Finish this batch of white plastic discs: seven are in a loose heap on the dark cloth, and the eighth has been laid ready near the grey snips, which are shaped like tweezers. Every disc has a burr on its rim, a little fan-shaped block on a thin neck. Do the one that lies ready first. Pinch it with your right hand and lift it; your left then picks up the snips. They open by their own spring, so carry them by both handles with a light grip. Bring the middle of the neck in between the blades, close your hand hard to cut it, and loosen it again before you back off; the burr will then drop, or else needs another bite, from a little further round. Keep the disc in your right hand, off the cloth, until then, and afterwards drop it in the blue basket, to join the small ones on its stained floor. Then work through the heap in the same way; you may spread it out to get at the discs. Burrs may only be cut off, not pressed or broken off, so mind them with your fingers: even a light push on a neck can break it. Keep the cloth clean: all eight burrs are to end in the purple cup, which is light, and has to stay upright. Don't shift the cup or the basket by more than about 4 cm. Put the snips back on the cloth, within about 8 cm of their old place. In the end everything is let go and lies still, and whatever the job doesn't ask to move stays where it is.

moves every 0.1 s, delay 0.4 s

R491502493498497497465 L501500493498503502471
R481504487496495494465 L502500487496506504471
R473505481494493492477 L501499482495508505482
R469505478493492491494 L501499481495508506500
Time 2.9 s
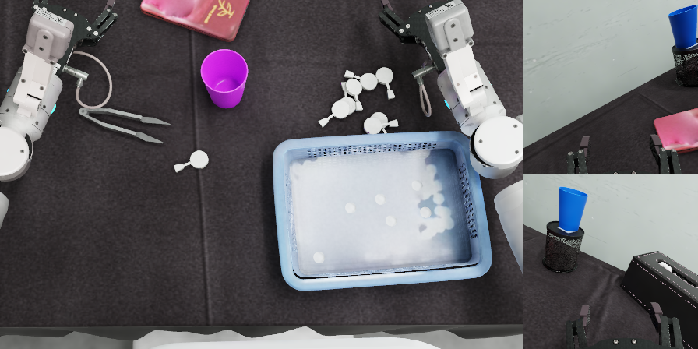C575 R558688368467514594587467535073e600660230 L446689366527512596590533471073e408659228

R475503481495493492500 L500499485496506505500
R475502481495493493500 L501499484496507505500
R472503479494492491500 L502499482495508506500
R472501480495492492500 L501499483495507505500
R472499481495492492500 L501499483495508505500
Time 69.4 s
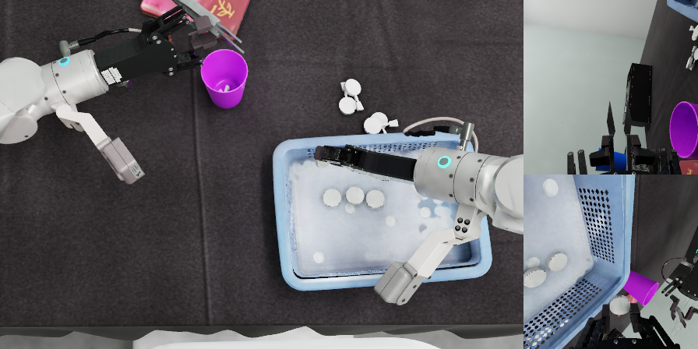C575 R529691303435570530426433497025e628605242 L491675342593493535512598487026e401634261

R508519482498489487500
R507518483498490488500
R504510490499493492514
R500501496499495496509
R499492501499494492505
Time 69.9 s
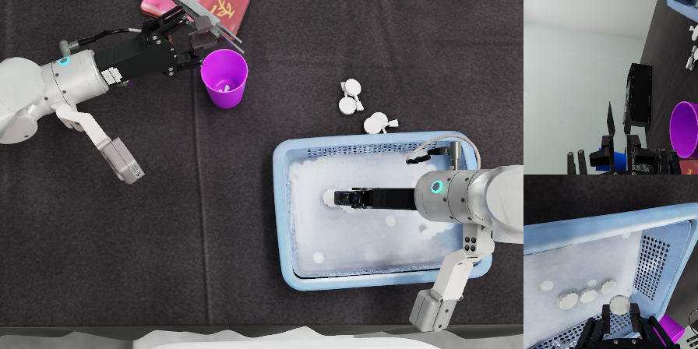C575 R536702292451586517413454484025e627605244 L491675342593493535512598487026e401634261

R499486504499491488500
R495467515500488487500
R495453525500488486500
R495466523502493492500
R497487512503497498500e497498505
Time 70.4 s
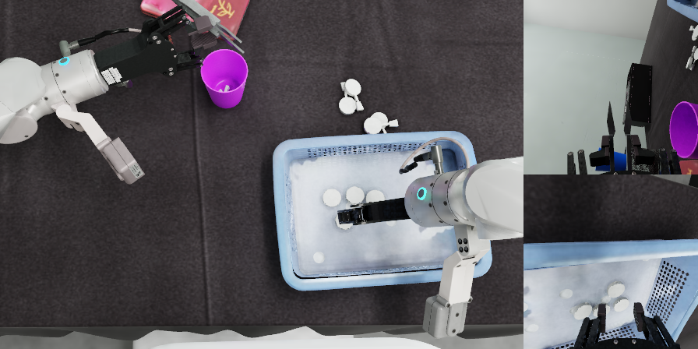C575 R538702290465593508409468474034e624603250 L491675342593493535512598487026e401634261

Re501504499
hold
hold
hold
R501500512499503500500
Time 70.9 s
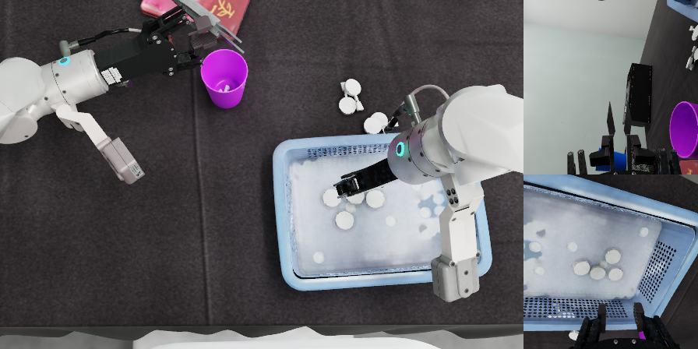C575 R537691296476597506409480465034e619597259 L491675342593493535512598487026e401634261

R503499523498507501500
R505499533498509501500
R505500536497509500500
R504500530498507500500
R505502530498508500500
R505505532497510501500
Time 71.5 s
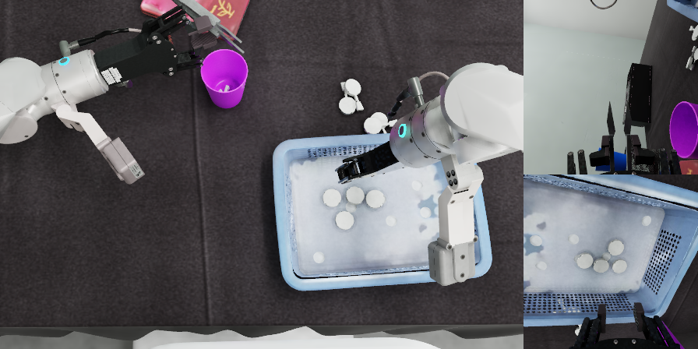C575 R538691303476597505406478473034e618597261 L491675342593493535512598487026e401634261

R505505532498509500500
R504510531497509500500
R504514531497509501500e486513515
R504514528498508501500e487514513
R502509515498505500500
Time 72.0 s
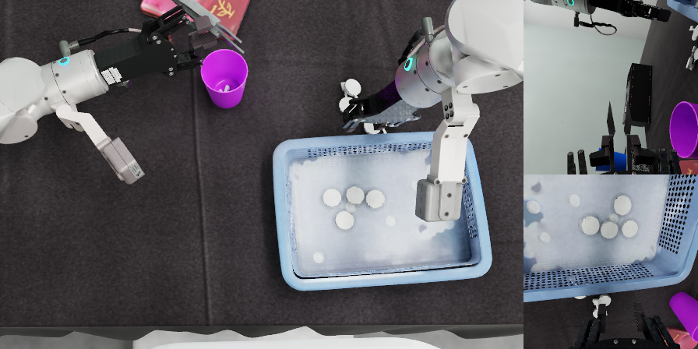C575 R541692320476597504403477489034e612598268 L491675342593493535512598487026e401634261

R500508511498504500500
R501510513499504500500
R501510512499504501500
R500508510499504501500
R500506508499503500500
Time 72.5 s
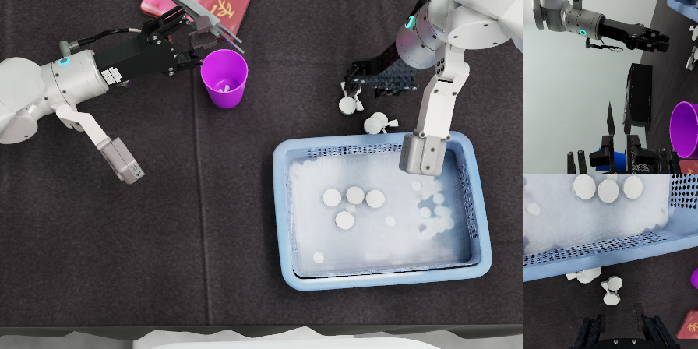C575 R542697331476597503403476502034e606602273 L491675342593493535512598487026e401634261

R500505507499502500500
R500505506499502500500
R500505506499502501500
R500504506499502501500
R500504505
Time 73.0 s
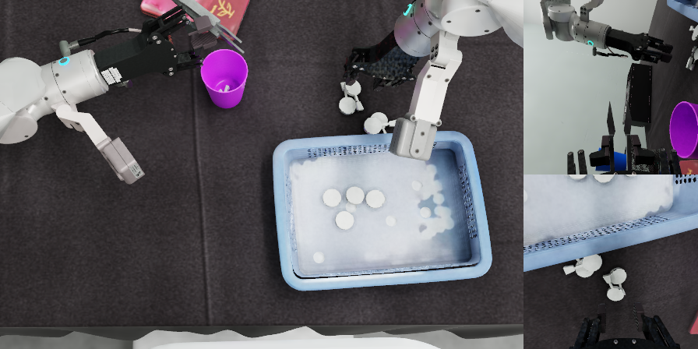C575 R543701336476597503403476508034e603604276 L491675342593493535512598487026e401634261

R499502502
hold
hold
hold
R497506500
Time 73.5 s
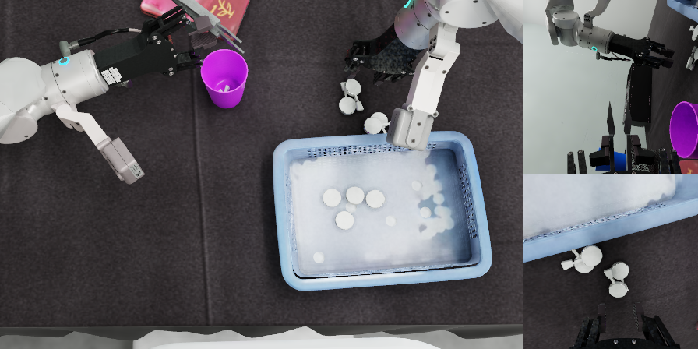C575 R543703339476597503404476511034e601605277 L491675342593493535512598487026e401634261

R496512501
R496514500
R497512500
R498510500
R499508500
R499507500
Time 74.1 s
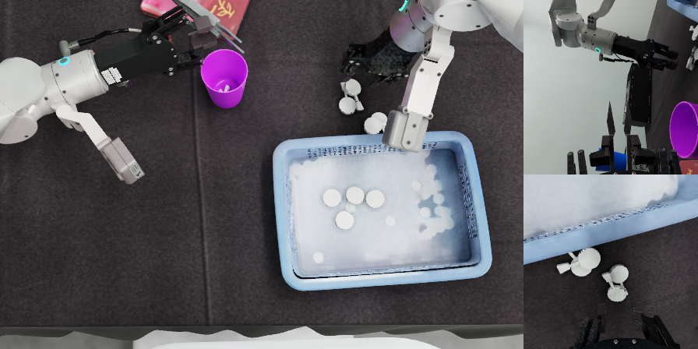C575 R542706339476597503404475511034e600607278 L491675342593493535512598487026e401634261

R499508500
R499508500
R499507500
R500504500
R501502500
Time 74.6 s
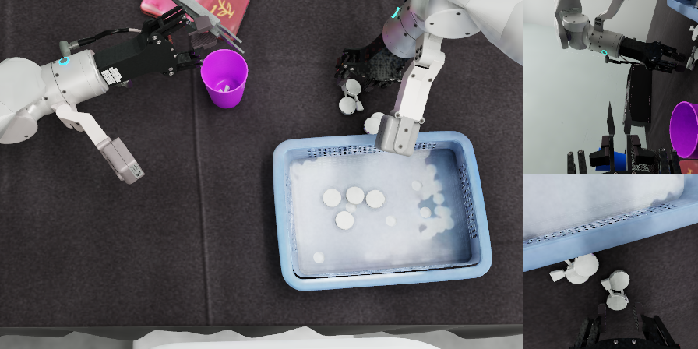C575 R541710339475597503404475511034e598609279 L491675342593493535512598487026e401634261

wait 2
R501502500
R502503499
R501502499500501499485
R501502499500501499485
R501501499500500500491
R500501499500500500495
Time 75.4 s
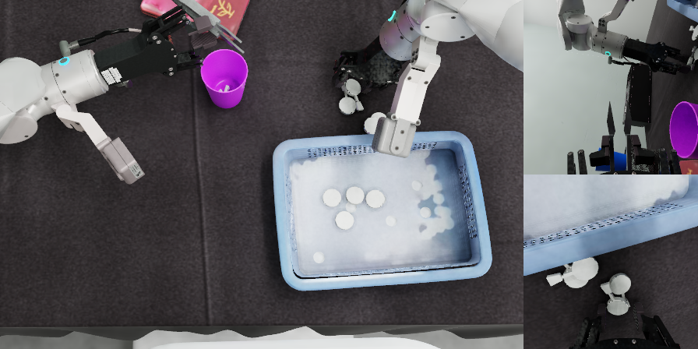C575 R541711339475597503404475511034e597610279 L491675342593493535512598487026e401634261

R501501499500500500494
R501501499500500500494
R502496499500500500505
R503492499
R498474501502505506500
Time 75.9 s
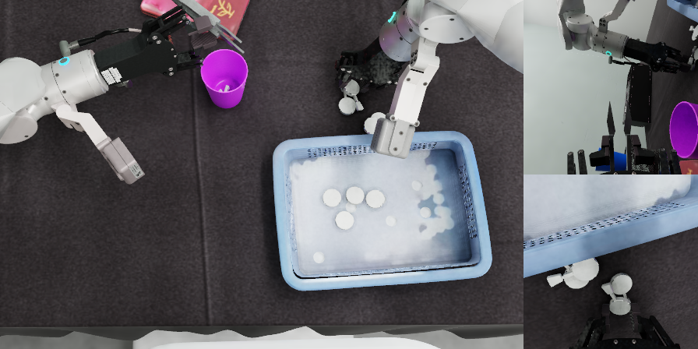C575 R541712339476597503404476511025e599609278 L491675342593493535512598487026e401634261

R493458502505510512500
R489451503507512514500
R485451501506512514500
R481454500506512514500
R479457500507512514500
R474464498506512514500
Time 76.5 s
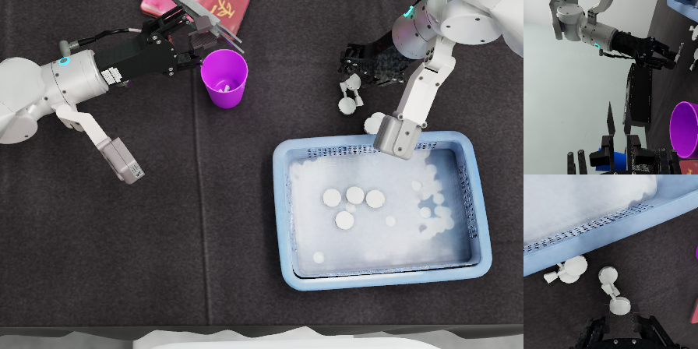C575 R539699338465593511410463521025e606606273 L491675342593493535512598487026e401634261

R471470497506512514500
R470479496506512514500e509512487
R471487495506511514500e507515489
R474493495505511514500
R478494495505511514500
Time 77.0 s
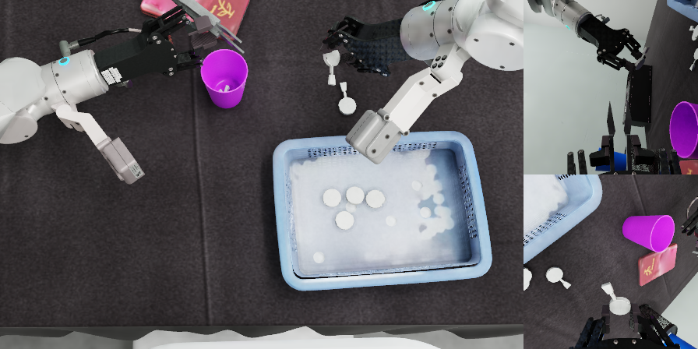C575 R527680338447579530429439535025e616605263 L491675342593493535512598487026e401634261

R488497496503507508500
R490498496502507508500
R488494500505510512500
R491498497503506508500
R493500497502507508500
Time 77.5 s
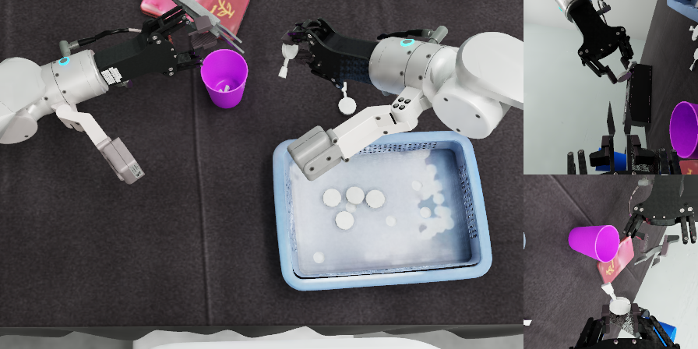C575 R515676336439563547451423541025e619610259 L491675342593493535512598487026e401634261

R493495501504510510500
R492499496502506508500
R492499497503506508500
R493497500504509510500
R492499497503507509500
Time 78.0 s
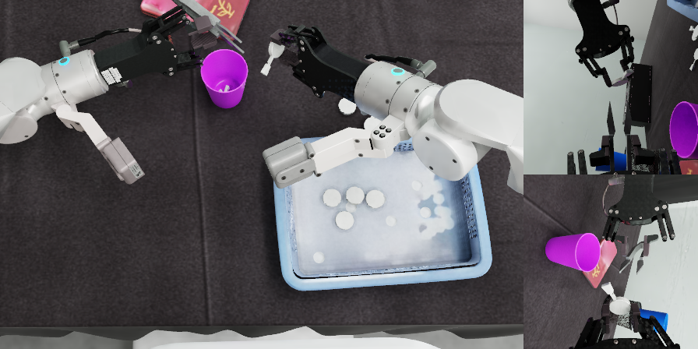C575 R512673336438548562473413541025e619615258 L491675342593493535512598487026e401634261

R493499498503507509500
R493498499504509510500
R495500498502505506500
R496501497
R499498501
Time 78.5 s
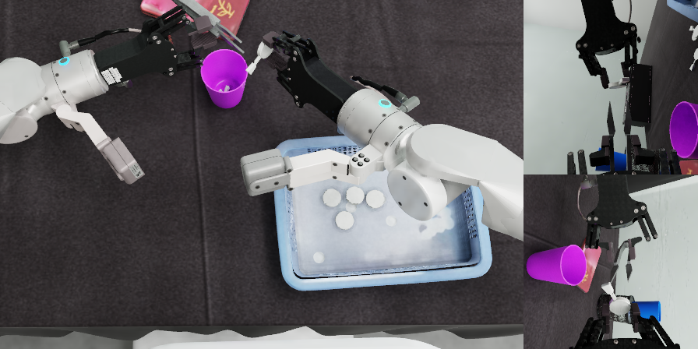C575 R509672336440534572493408538025e617621257 L491675342593493535512598487026e401634261

R500497501
R500498501
R500498501
hold
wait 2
R498500505
